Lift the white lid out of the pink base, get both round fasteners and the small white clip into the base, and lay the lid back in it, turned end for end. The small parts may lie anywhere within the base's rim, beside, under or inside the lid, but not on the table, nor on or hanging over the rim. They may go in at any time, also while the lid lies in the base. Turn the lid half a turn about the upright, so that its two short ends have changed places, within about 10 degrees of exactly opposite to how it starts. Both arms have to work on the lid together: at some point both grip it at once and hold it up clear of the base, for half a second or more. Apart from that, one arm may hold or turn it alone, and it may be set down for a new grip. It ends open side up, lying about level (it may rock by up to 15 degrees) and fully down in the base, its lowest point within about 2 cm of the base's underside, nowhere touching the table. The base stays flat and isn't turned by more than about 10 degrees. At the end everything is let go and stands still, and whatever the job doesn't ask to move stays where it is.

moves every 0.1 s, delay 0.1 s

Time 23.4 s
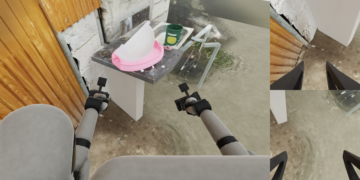C546 R576660381504569572588464530089e585601266 L453648382488561578595529492035e456605261

R492492497498483484500 L526492479498510506500
R493492497498483484500 L524490478498510507500
R493493497498483483500 L525490478498511508500
R492493498498483483500 L526491478498511508500
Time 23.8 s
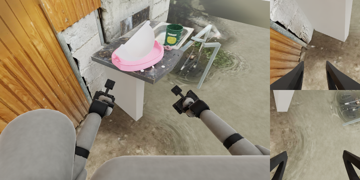C546 R571659379501571570569448551089e592596268 L464644374493562578590538478035e452605255

R492492498498482484500 L525490477499511508500
R493492498498483484500 L525489477499511508500
R494492498499483484500 L525490477498511508500
R491492498499483484500 L524489479499511509500
